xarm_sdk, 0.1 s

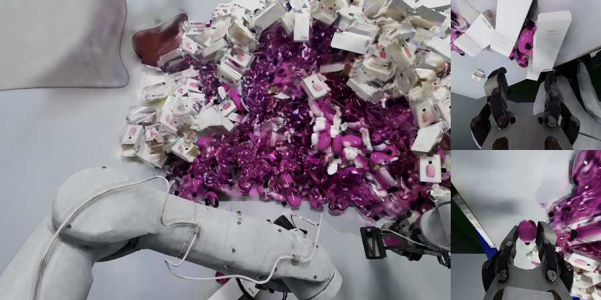R 281 -411 91, 1 0 -100, 100 2 1, 37. L 212 -36 106, 1 28 -96, -73 -65 -19, 72. Camera 196 16 805, 43 0 -90, 0 -100 0
right.set_servo_cartesian([281.2, -411.5, 90.8, 179.6, 0.0, 91.1])
right.set_gripper_position(260)
left.set_servo_cartesian([212.2, -36.4, 106.4, -168.6, 11.4, -46.0])
left.set_gripper_position(512)

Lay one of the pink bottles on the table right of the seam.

right.set_servo_cartesian([278.9, -423.3, 51.9, 180.0, 0.2, 90.0])
right.set_gripper_position(209)
left.set_servo_cartesian([204.7, -68.8, 98.0, -167.3, 11.6, -42.4])
left.set_gripper_position(520)
